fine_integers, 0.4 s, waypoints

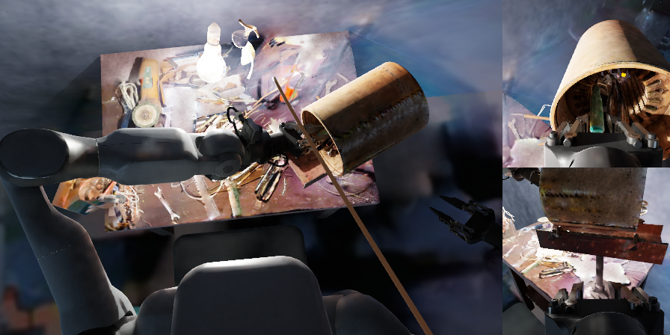R 217 -510 335, 64 56 -53, 66 -75 0, 39. L 414 -251 371, 26 -87 -42, -83 -42 37, 31. Camera 105 -43 1339, 24 -2 -97, -10 -100 0
21654,-50959,33505,-23247,-8737,-12930,3905,41432,-25056,37129,19272,-8957,8992,3137

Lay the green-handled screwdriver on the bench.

21644,-50959,33477,-23247,-8735,-12938,4032,42314,-27055,35941,19232,-8869,8991,3073
